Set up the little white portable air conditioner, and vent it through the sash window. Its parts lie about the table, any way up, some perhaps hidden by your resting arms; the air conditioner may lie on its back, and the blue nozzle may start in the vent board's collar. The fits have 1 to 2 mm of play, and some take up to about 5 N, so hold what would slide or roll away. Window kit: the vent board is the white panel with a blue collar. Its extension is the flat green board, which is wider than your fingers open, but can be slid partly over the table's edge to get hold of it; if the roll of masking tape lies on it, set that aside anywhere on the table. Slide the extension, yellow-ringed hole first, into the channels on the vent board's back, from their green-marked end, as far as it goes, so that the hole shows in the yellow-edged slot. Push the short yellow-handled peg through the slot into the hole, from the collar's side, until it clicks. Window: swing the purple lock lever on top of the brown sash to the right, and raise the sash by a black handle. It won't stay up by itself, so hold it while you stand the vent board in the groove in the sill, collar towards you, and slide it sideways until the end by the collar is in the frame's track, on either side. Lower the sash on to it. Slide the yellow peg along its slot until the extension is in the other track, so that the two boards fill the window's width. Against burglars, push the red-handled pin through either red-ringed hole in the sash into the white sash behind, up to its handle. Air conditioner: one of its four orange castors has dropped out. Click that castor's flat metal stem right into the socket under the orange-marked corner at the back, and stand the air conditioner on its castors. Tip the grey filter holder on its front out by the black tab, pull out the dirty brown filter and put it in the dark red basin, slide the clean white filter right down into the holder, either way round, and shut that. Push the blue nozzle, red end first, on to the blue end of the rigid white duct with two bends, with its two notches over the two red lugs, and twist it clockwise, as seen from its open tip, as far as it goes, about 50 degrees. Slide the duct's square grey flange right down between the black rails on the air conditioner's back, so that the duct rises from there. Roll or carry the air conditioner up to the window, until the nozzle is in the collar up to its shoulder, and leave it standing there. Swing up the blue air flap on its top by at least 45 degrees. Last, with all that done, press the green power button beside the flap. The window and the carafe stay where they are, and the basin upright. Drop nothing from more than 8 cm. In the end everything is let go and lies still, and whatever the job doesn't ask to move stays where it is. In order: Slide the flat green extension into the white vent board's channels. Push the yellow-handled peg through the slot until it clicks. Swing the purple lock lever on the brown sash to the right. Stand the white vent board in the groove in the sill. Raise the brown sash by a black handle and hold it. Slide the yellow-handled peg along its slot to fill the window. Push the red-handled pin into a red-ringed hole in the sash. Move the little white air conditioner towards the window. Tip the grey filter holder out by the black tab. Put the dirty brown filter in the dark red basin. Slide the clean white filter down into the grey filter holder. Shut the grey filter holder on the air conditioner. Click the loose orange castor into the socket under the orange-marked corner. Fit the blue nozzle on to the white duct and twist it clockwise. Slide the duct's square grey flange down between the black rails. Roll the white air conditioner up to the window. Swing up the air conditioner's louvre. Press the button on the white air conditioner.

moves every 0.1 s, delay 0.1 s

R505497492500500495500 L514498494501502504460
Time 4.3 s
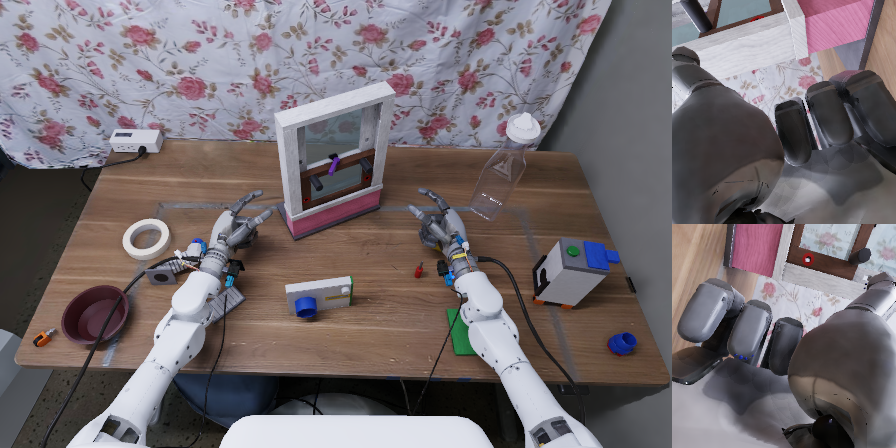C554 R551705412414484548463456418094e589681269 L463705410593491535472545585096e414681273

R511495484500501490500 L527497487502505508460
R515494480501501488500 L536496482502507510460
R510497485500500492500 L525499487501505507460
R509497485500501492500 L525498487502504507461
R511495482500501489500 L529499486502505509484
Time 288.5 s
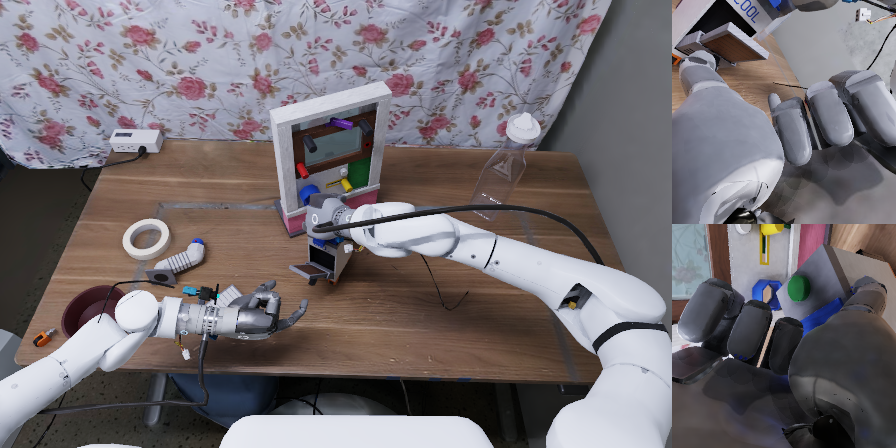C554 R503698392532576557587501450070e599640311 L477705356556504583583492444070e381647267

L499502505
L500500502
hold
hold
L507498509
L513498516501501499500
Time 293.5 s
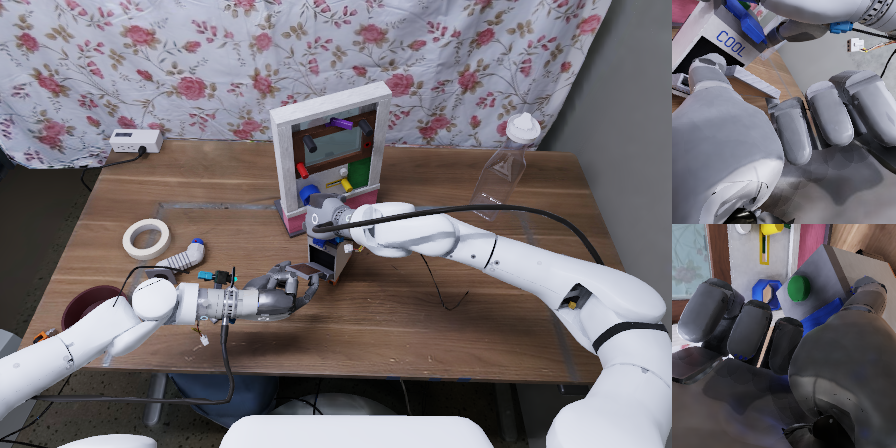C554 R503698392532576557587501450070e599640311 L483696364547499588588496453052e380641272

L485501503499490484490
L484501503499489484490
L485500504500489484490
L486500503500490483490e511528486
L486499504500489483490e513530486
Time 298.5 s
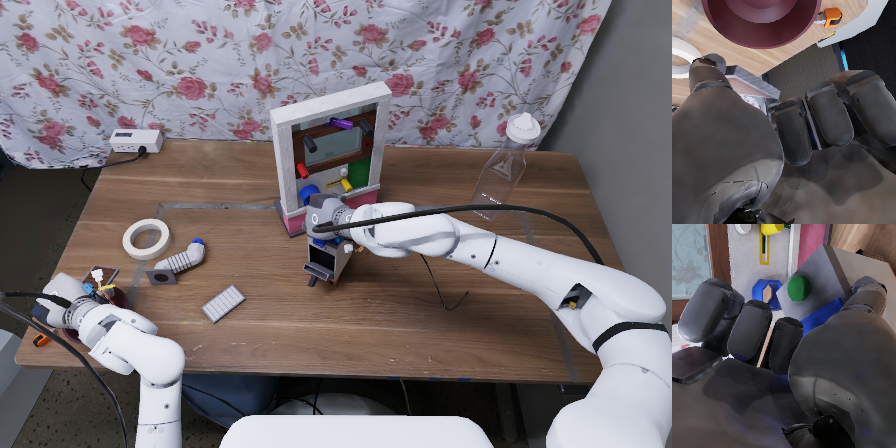C554 R503698392532576557587501450070e599640311 L375706354486595528402483508052e437689242

L491515490498496494490
L491515491498497494490e505501502
L492515492499497495490e506501502
L493511493499497496490
L495509495499498497490
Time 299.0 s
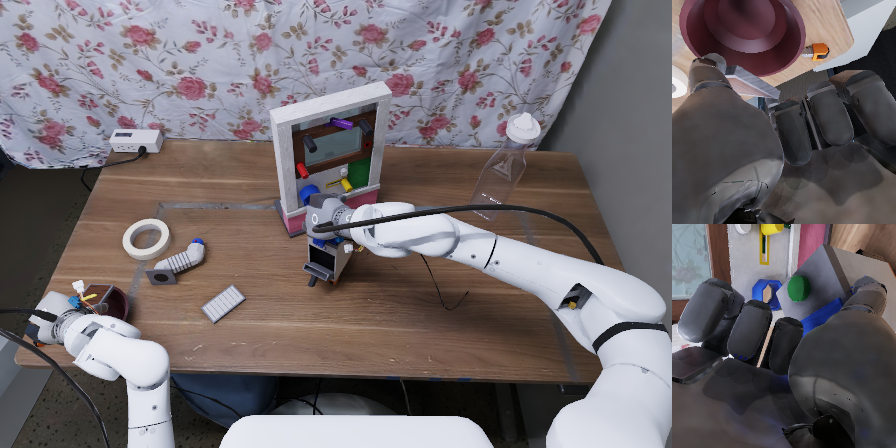C554 R503698392532576557587501450070e599640311 L371714349495597525400494503052e438689242

L496507497500499497490
L496507497500499497490
L496506496
L497507496499499498490
L497507496499499498490
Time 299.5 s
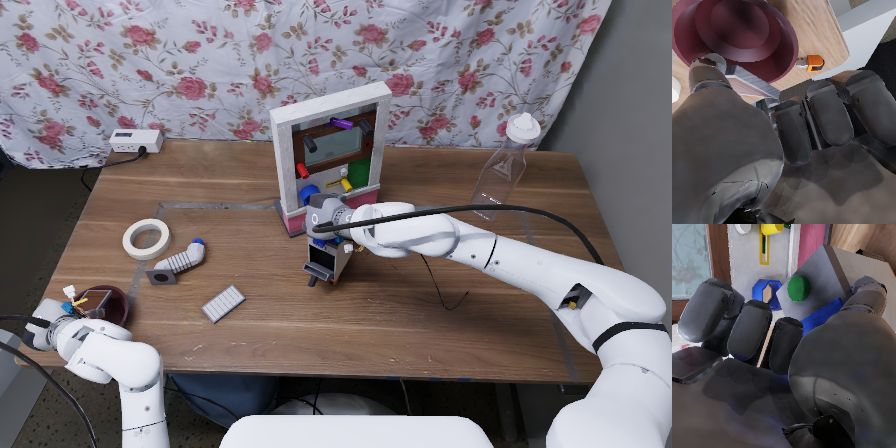C554 R503698392532576557587501450070e599640311 L369717347499597524400498501052e437689242

L498505498
L499502500
hold
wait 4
L500511502
L500520503
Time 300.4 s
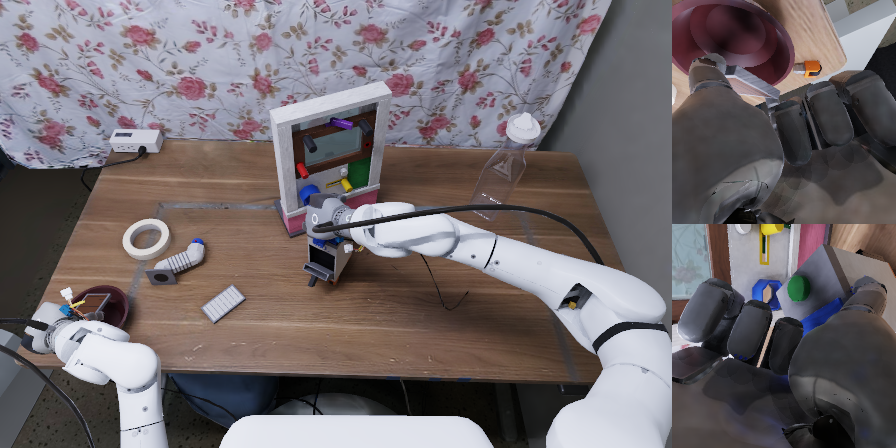C554 R503698392532576557587501450070e599640311 L368719347500597524400500500052e438689242

L500520501
L500516501
L499514502
L500513501
L500510501
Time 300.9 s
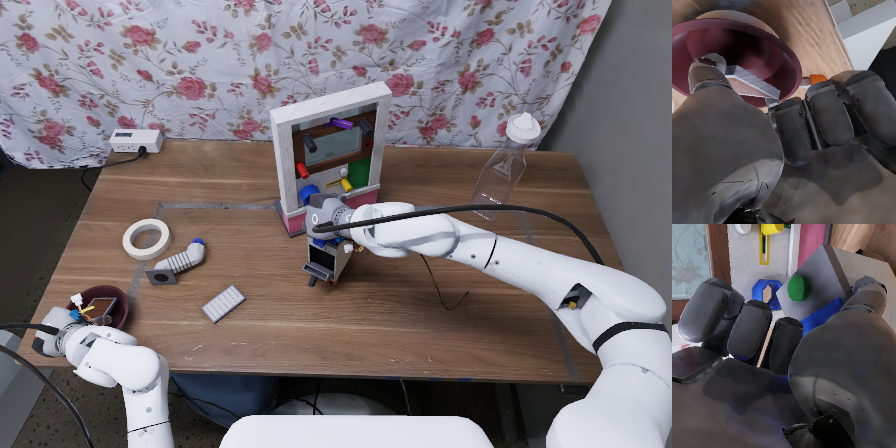C554 R503698392532576557587501450070e599640311 L368727348500597524400500500052e440690242

L500508501
L500507501
L500507500
L500508500
L500508499
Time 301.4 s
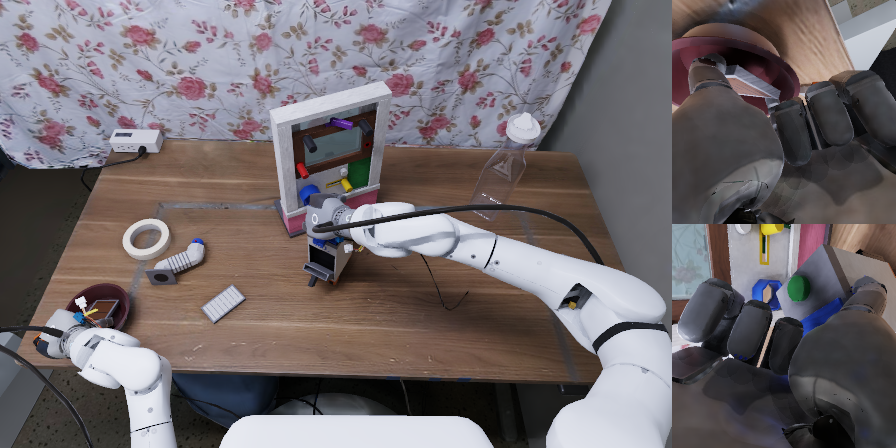C554 R503698392532576557587501450070e599640311 L368731348500597524400500500052e441690243

L500505499
hold
hold
hold
L501501499499499499517
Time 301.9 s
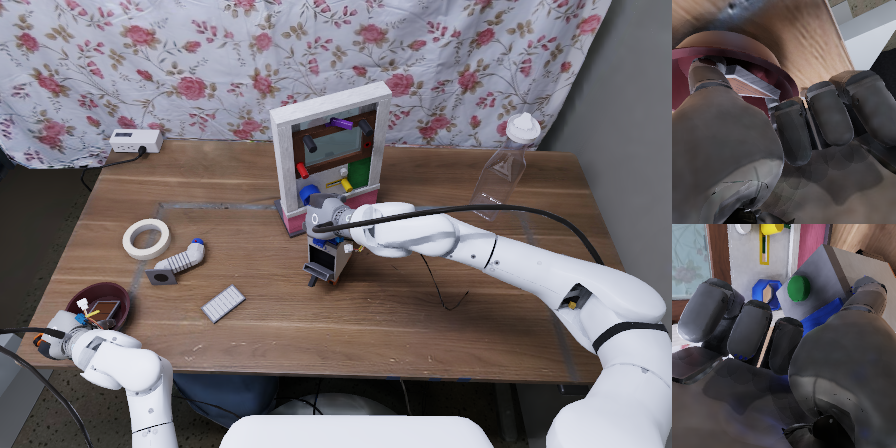C554 R503698392532576557587501450070e599640311 L368732349500597524400500500052e441690243

L501501499499499499517
L501501499500500500516
hold
hold
hold
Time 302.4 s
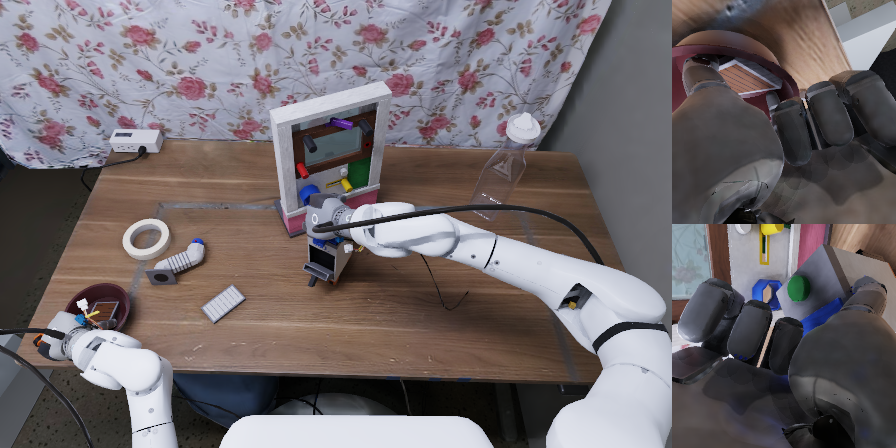C554 R503698392532576557587501450070e599640311 L368733348500597523400500500063e441690243

hold
hold
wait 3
L500483496
L500466492
L507463495501504500500
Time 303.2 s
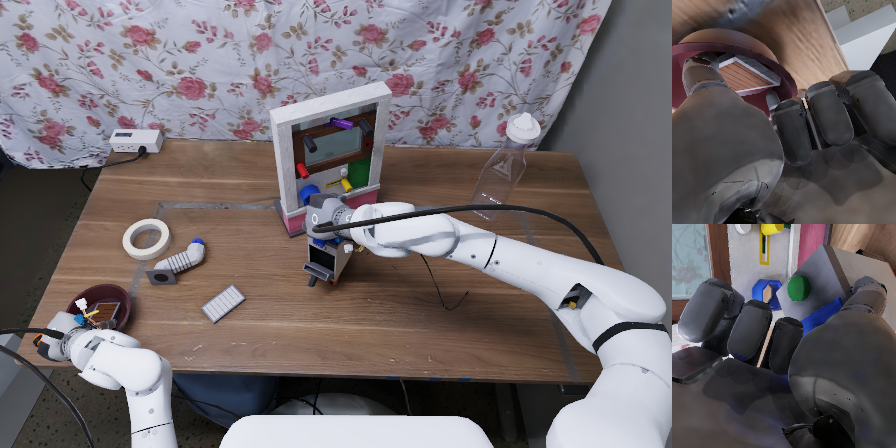C554 R503698392532576557587501450070e599640311 L369729347501597523400501500063e441690241

L516472498502507500500
L527488501502511500500
L533498504502514500500
L527504503501512500500
L527505502500512500500
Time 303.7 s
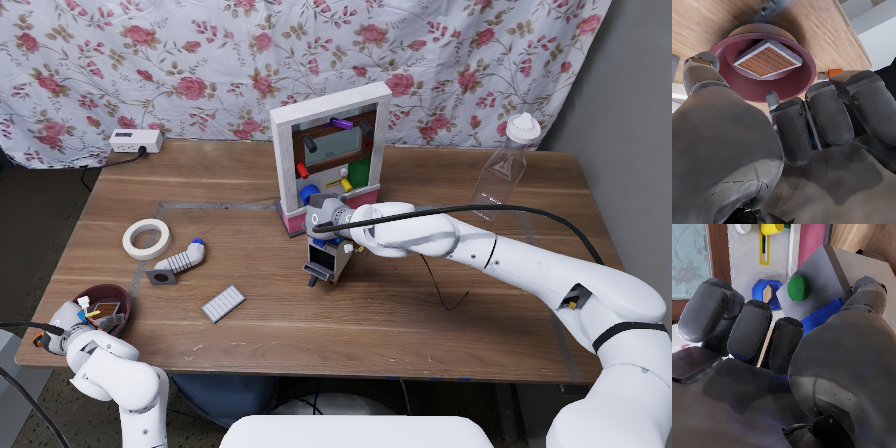C554 R503698392532576557587501450070e599640311 L379721347505596526401501516063e439688233

L531504504501513500500
L528504504501512500500
L528504503501512500500
L531504505501513500500
L527504504501512500500
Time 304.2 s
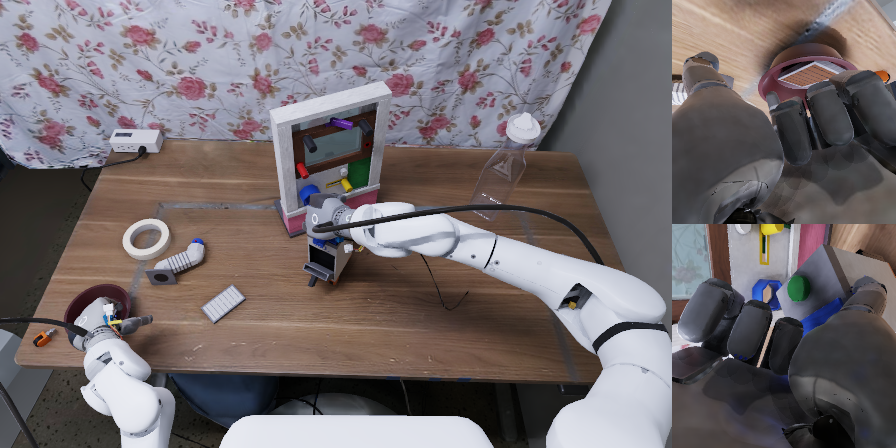C554 R503698392532576557587501450070e599640311 L394723350512596526407502536063e439685224

L528504504501512500500
L531504505502513500500
L528504504502512499500
L527504503501512500500e488494491
L527504504501512500500
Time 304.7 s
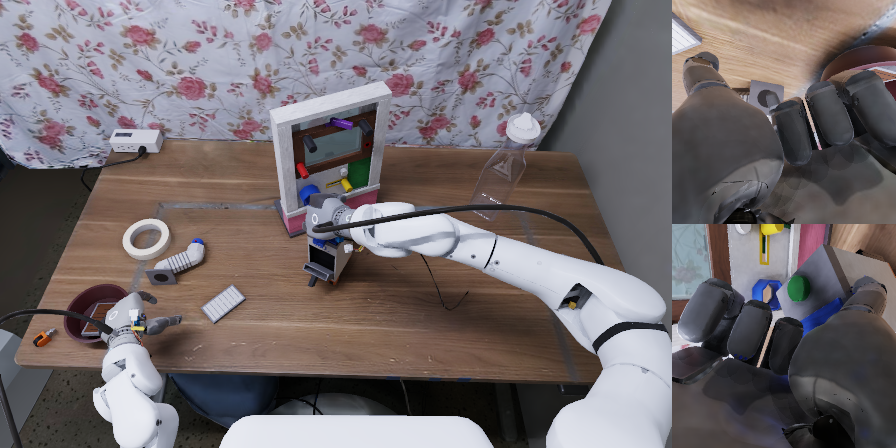C554 R503698392532576557587501450070e599640311 L409725352519595526416502555063e437682218

L527504505501512500500
L515504502500507500500
L511503502500505501500
L513502503501506500500
L515502503501506500500
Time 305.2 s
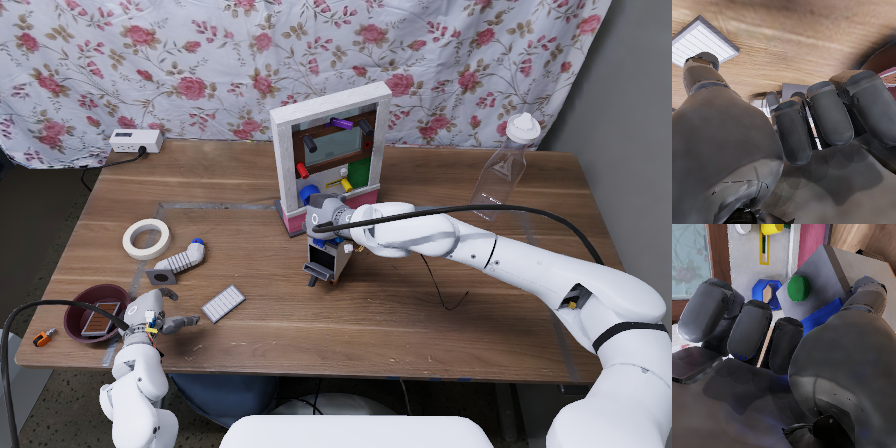C554 R503698392532576557587501450070e599640311 L419726354523594524425501567063e433681217

L510502501500504500500
L508502501500504500500
L507502502501504500500
L506502502501503501500
L506502501500503501500
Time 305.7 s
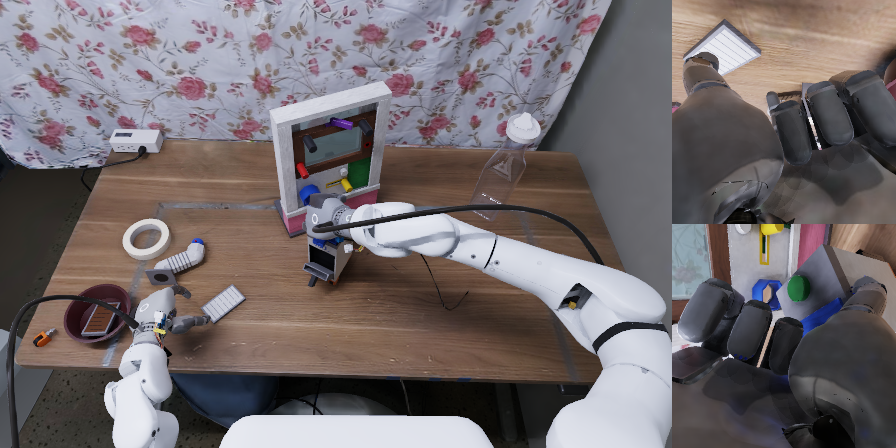C554 R503698392532576557587501450070e599640311 L424727355525594524430501572063e432680216

L507501501500504500500
L504501501
hold
L498500500
L498499500
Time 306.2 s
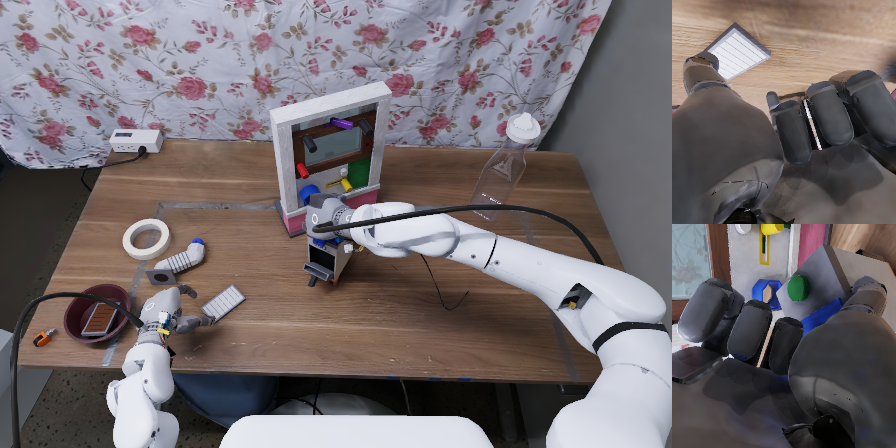C554 R503698392532576557587501450070e599640311 L427727355526594523433501574063e431680216

L498499501
hold
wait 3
L502508503500499500507
L504515505501499500507
L508518506
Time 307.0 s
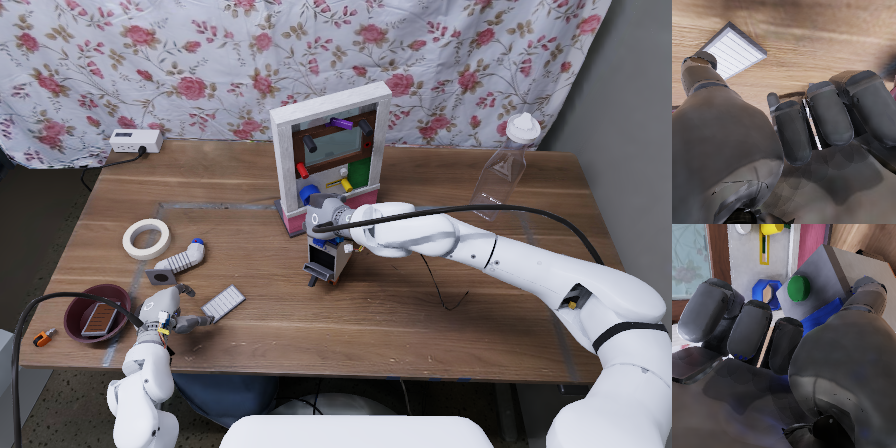C554 R503698392532576557587501450070e599640311 L426729356525594523432499574068e431681217

L508515505500499500500
L506511504
L505508503
L504508502
L504508502
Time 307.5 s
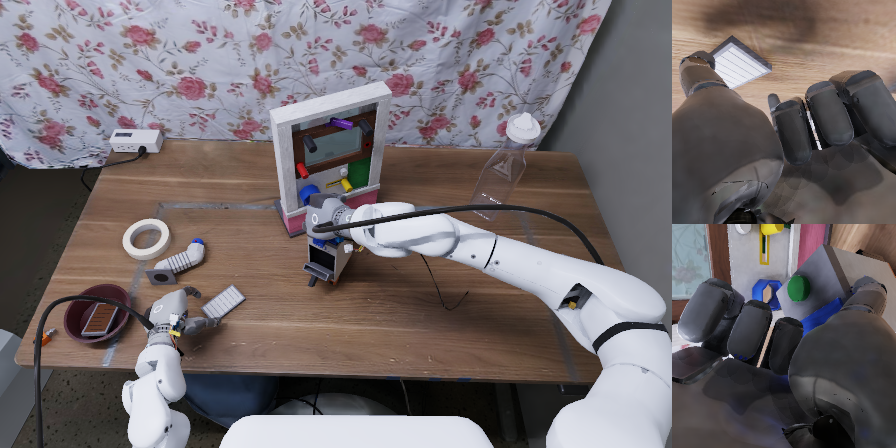C554 R503698392532576557587501450070e599640311 L428735358524594524432499573069e433682219

L504508502
L504508502
L504506501
L504503500
L503501500
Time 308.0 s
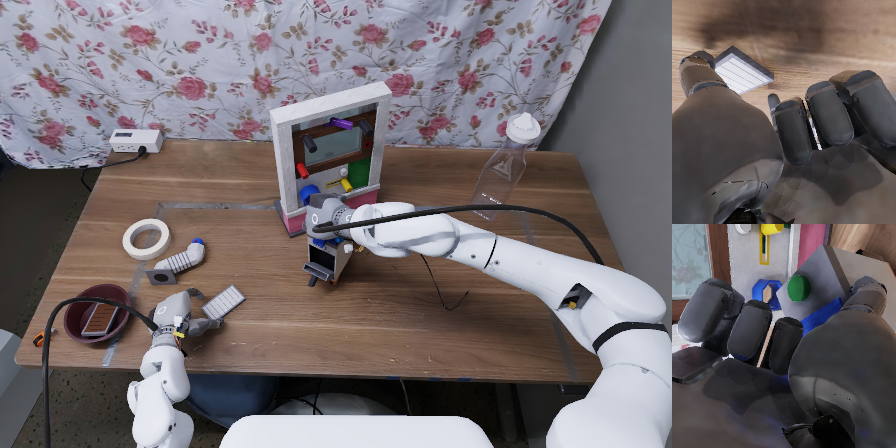C554 R503698392532576557587501450070e599640311 L428738358524594524432499573069e433682220

L502500500
L502500500
L502500500
L502500500
hold
L501501500
L500503500
L500505500
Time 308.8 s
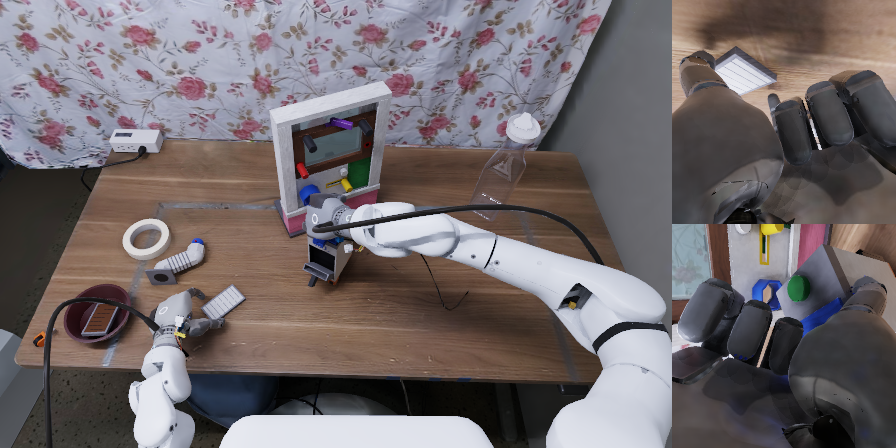C554 R503698392532576557587501450070e599640311 L429738358525594524432499573069e434683220

L500505500
L500504501
L501504501
L501503500
L501501500
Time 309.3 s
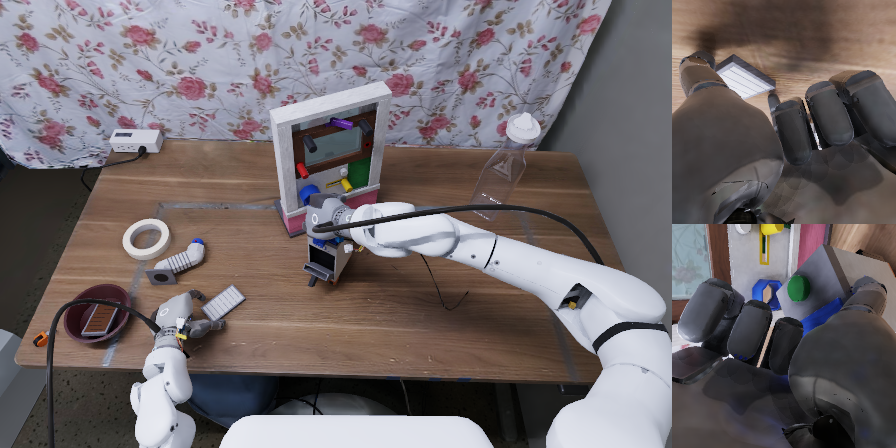C554 R503698392532576557587501450070e599640311 L429740358524594524432499573069e434683220

hold
hold
L500500501500500500460
L500501502500500500460
L499498499500500500460
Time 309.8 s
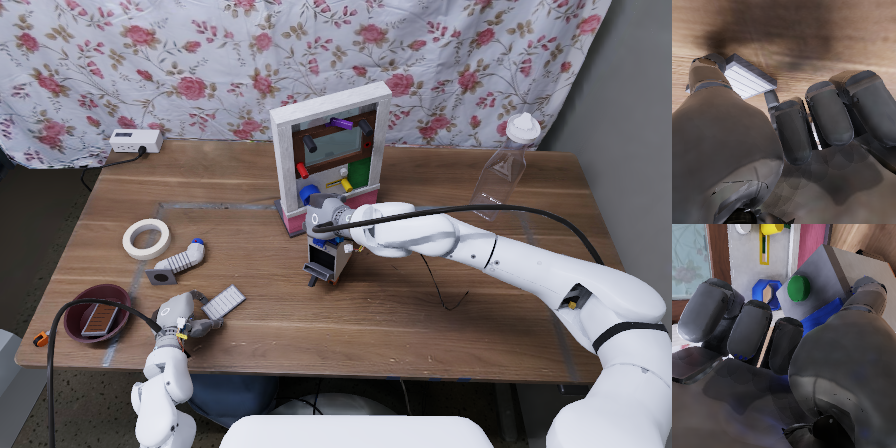C554 R503698392532576557587501450070e599640311 L429740359525594524432499573052e434683220

L499497499500500500460
L499499500500499500460
L499502501
L500504501
L501504501
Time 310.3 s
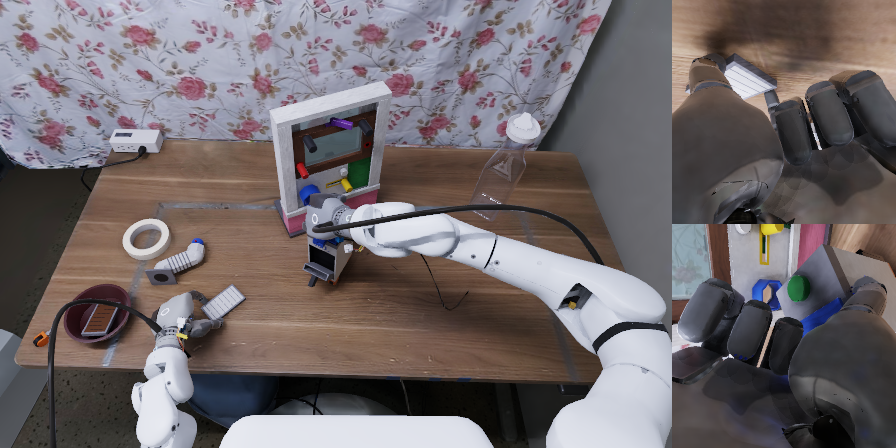C554 R503698392532576557587501450070e599640311 L429740359525594524431499573052e434683220

L500503501
L500502500
L500501499
hold
L500500500
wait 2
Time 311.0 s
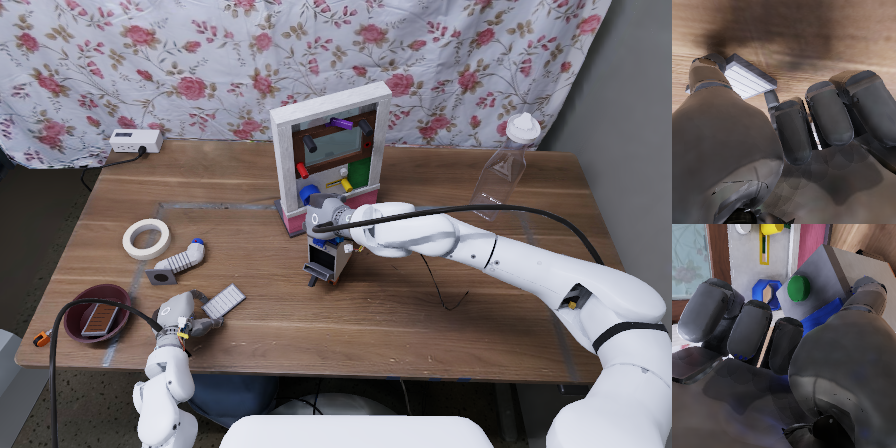C554 R503698392532576557587501450070e599640311 L429740359524594525431499573052e434683221

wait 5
L500485500
L500470500
L503467501505503505490
L505475500508505509490
L511488497509507511490
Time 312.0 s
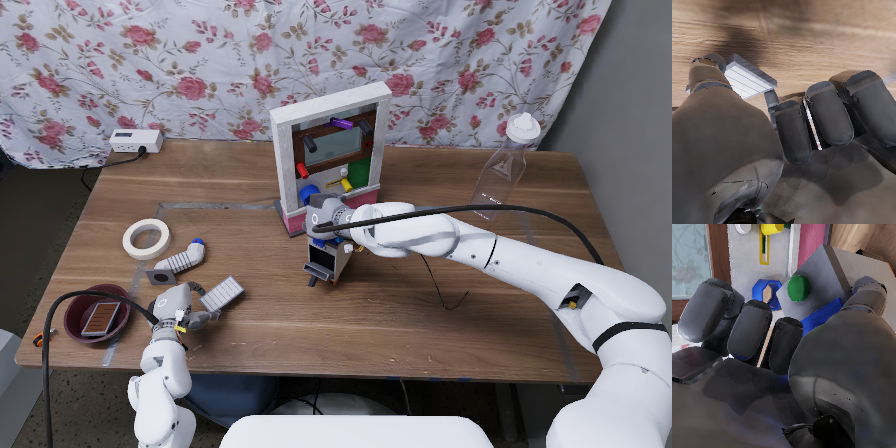C554 R503698392532576557587501450070e599640311 L430730360521594528433493574052e433682219

L514493497509509512490
L515495496509509513490
L514496496510509514490
L515497496510509514490
L515498495509509514490
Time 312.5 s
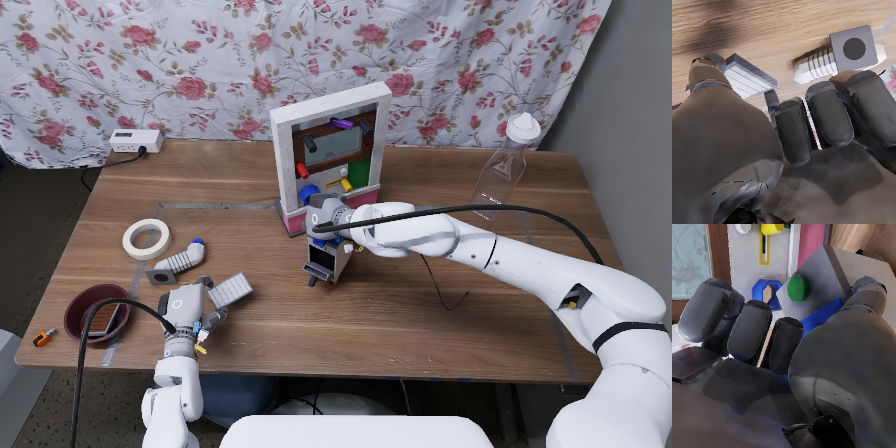C554 R503698392532576557587501450070e599640311 L435724360504590544449464578052e430679214

L515497496509509513490
L514496497510509513490
L513497497510509514490
L514497497509509514490
L514497497509509513490
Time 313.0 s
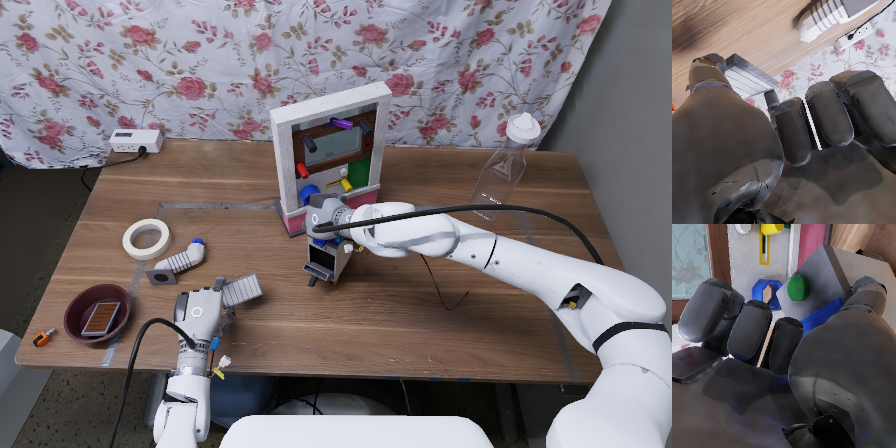C554 R503698392532576557587501450070e599640311 L442721359490579560473440575052e426676212

L513495498510509513490
L512496498510509514490
L512495499510509514490
L512494500510509513490
L512494500511509513490
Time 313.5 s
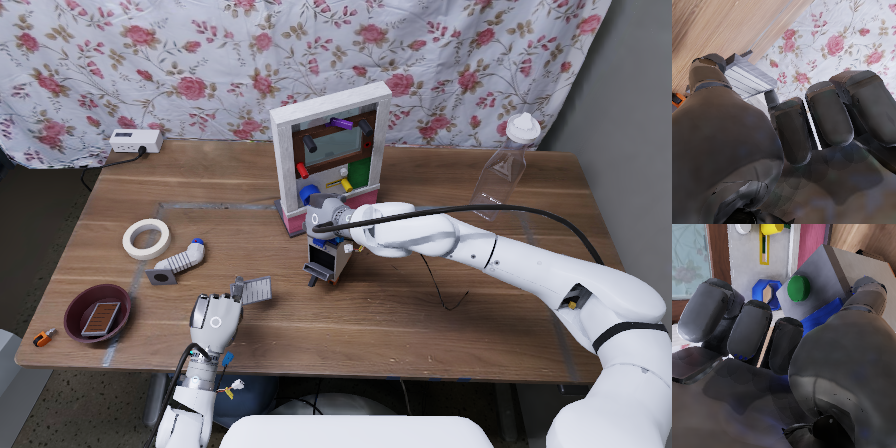C554 R503698392532576557587501450070e599640311 L448717358483563576501423564052e422676214

L511494500511508514490
L511494500510508514490
L511493500510508514490e488501512
L511493500511509514490
L512493500511509514490
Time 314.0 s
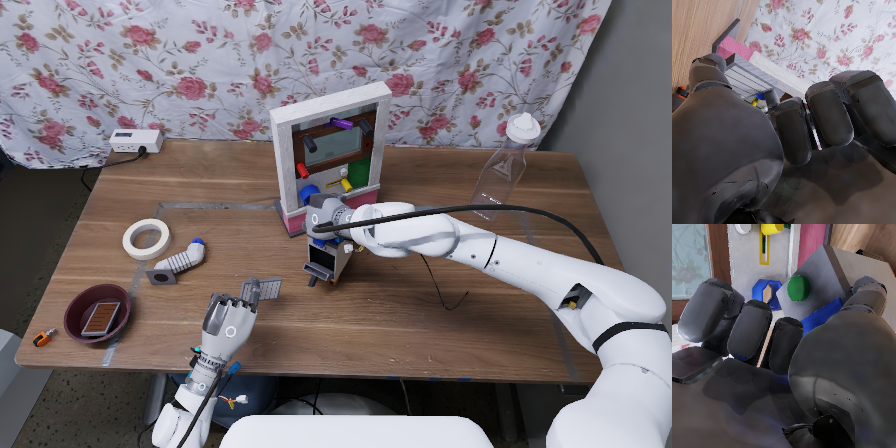C554 R503698392532576557587501450070e599640311 L454714358482543589530417546052e418676218

L511493501511509513490
L511492501511508513490
L510493502510508514490
L511493501510509514490e485499517
L510492501511509514490e482498519
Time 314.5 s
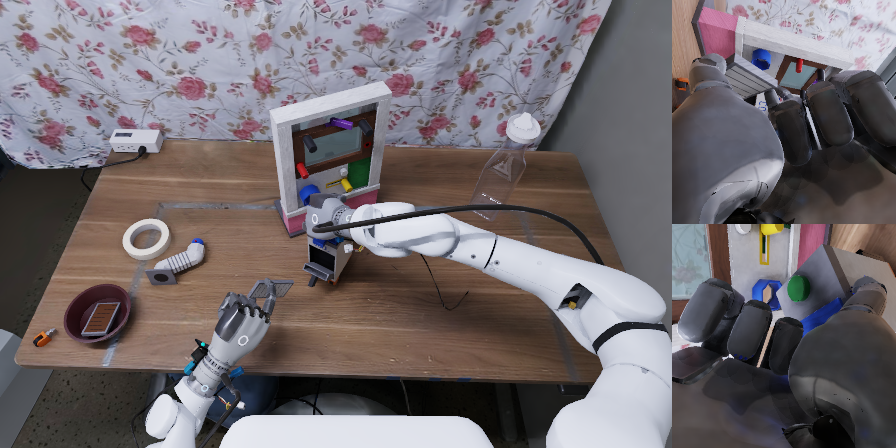C554 R503698392532576557587501450070e599640311 L461710358489521597555420524052e413677224

L512492501511509514490
L513492501511509514490
L511491501511509514490
L510491502511508514490e481494522
L510491502511508514490e479492524
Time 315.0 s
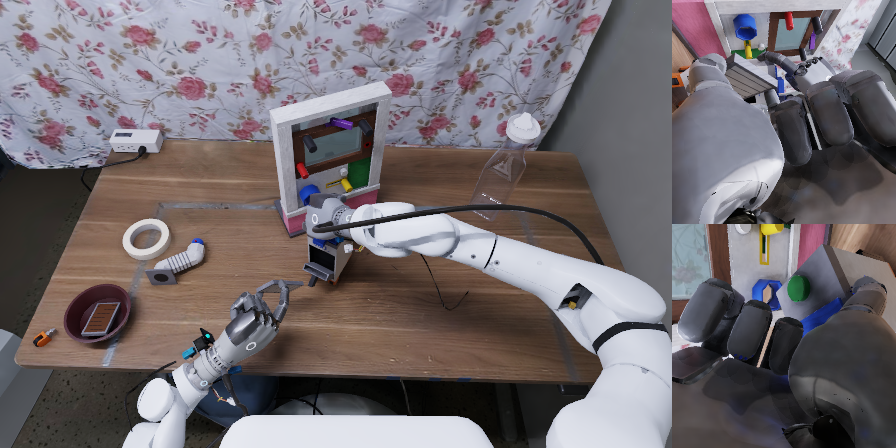C554 R503698392532576557587501450070e599640311 L467706358501501600576435499052e407676232

L513492501511509514490
L512492501511509514490
L511491501511509514490e483490522
L510490502511509514490e480487524
L511491501511509514490
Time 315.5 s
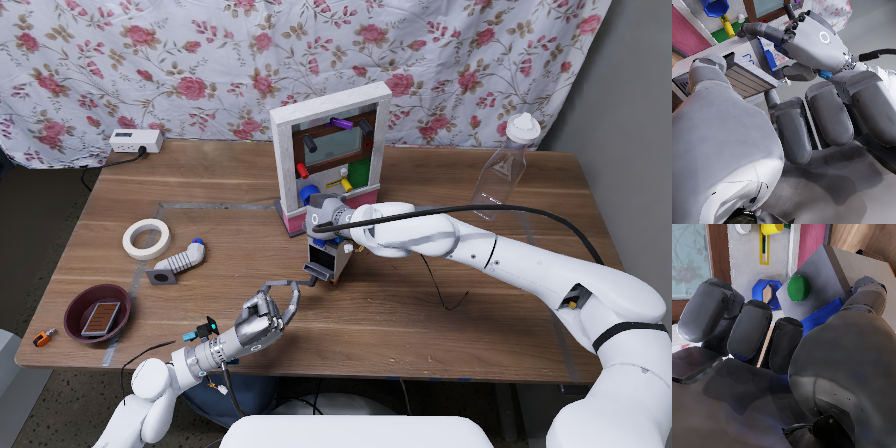C554 R503698392532576557587501450070e599640311 L473702357519484597587458476052e399672242

L512491501511509514490
L511490502511509514490
L511488502512509513490e484485523
L510488503512508513490e483482524
L512493503510508512490
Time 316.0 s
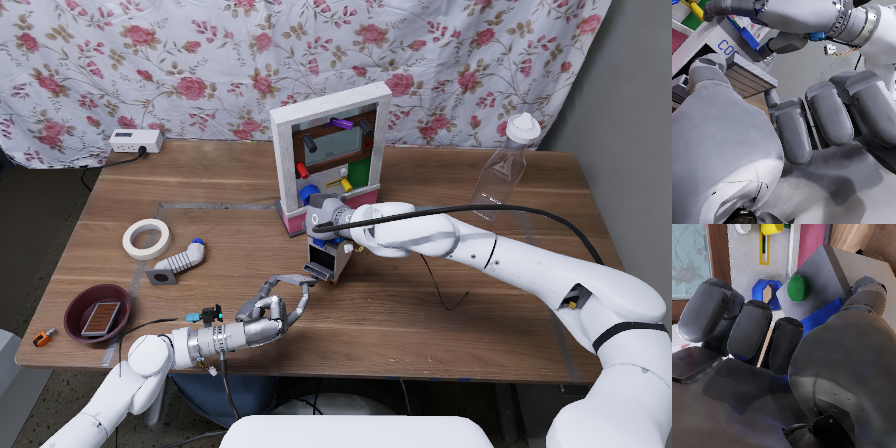C554 R503698392532576557587501450070e599640311 L479699357538473588589486457052e393667251

L512496504508507510490
L508501506504503506490
L504503506e498497512
L503505505e498497512
L502507504
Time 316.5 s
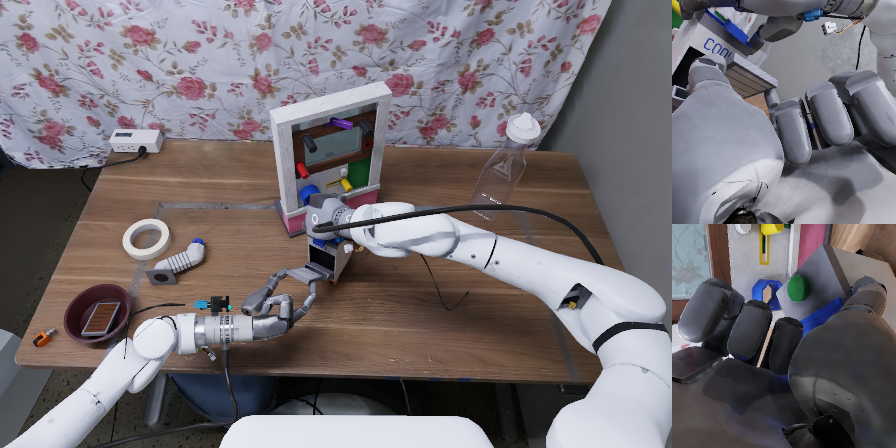C554 R503698392532576557587501450070e599640311 L483699359547470583587501451052e391665258

L502506505
L502505505
L502503503
Le499498506
Le498497505
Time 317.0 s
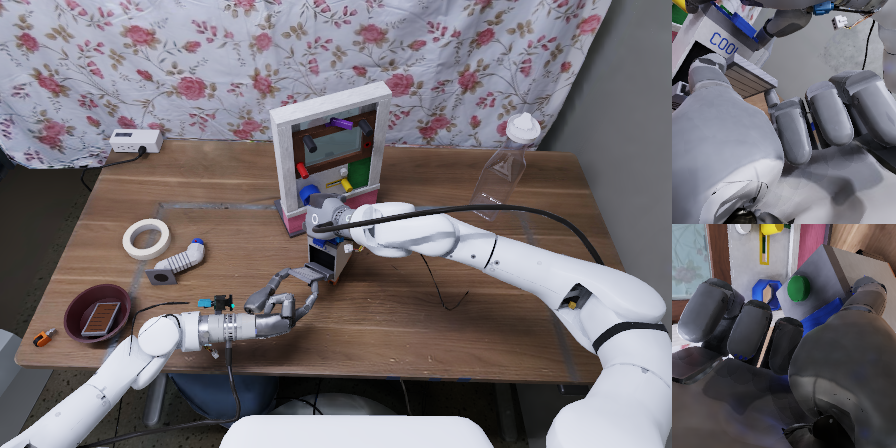C554 R503698392532576557587501450070e599640311 L484701361547470583587501450052e392666261

hold
hold
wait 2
L500500502500500501490
L501500504500499503490
L501499503
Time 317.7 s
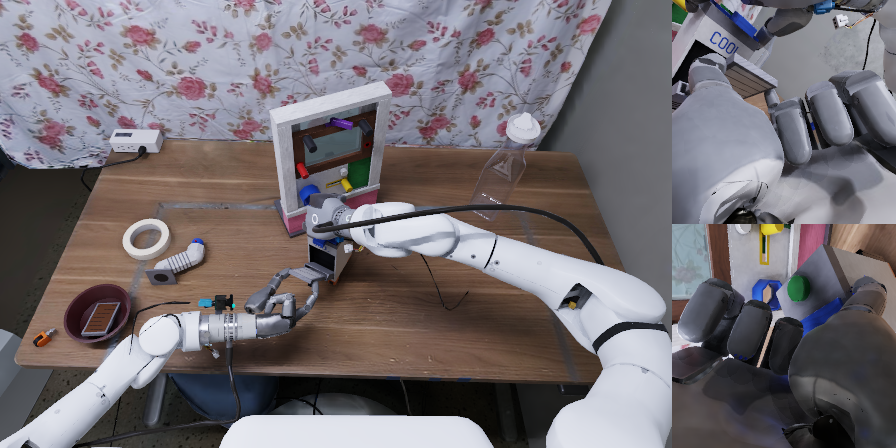C554 R503698392532576557587501450070e599640311 L484702361548471583587502451052e391665262

L501497501
hold
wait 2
L501503502
L501505504
L502506505
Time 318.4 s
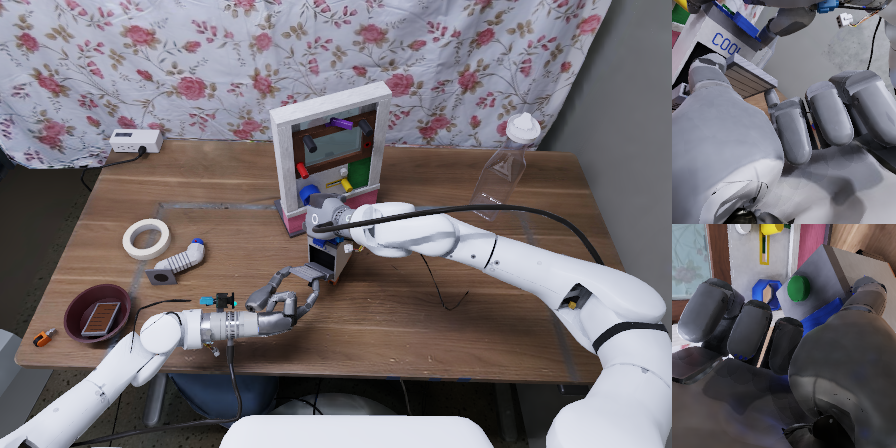C554 R503698392532576557587501450070e599640311 L484702362548472583587503451052e391664262

L503505503
L503506503
L503508503e501500508
L500500500500500500490
R499500498 L500500500
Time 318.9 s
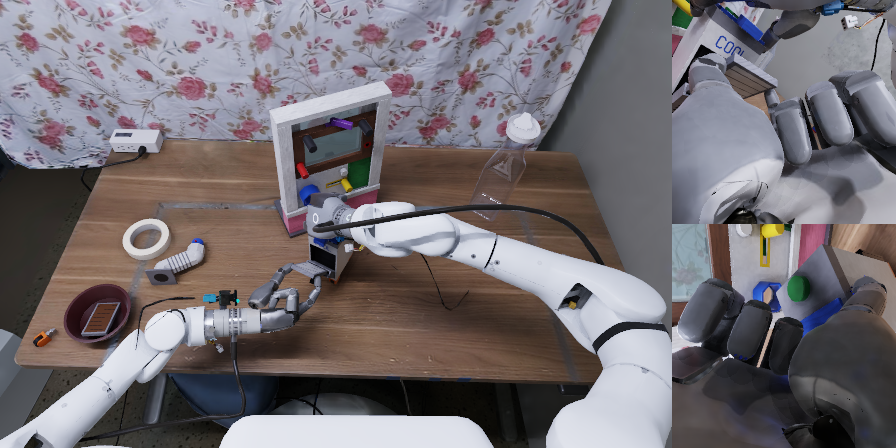C554 R504698392532576557586501450070e599640311 L485702364547470583587503451052e392666264

R499500498
hold
L500499499
L500497498
L499496496
